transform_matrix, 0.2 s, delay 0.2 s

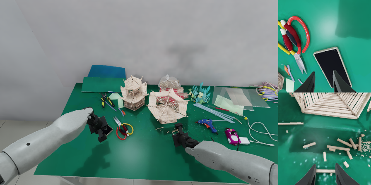R 589 -186 22, 67 19 -71, 29 -96 1, 30. L 581 283 122, 15 -17 -97, -44 87 -22, 27. Base. Camera 159 59 909, 69 0 -73, 0 -100 0
right matrix: 0.683 0.285 0.673 0.589 0.209 -0.958 0.194 -0.186 0.700 0.008 -0.714 0.022; gripper: 0.030
left matrix: -0.888 -0.435 0.147 0.581 -0.456 0.874 -0.168 0.283 -0.055 -0.216 -0.975 0.122; gripper: 0.027
base: 0.000 0.000 0.000

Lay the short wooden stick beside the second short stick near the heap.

right matrix: 0.681 0.289 0.673 0.589 0.209 -0.957 0.200 -0.183 0.702 0.004 -0.712 0.023; gripper: 0.019
left matrix: -0.889 -0.434 0.147 0.581 -0.455 0.874 -0.169 0.283 -0.055 -0.217 -0.975 0.123; gripper: 0.028
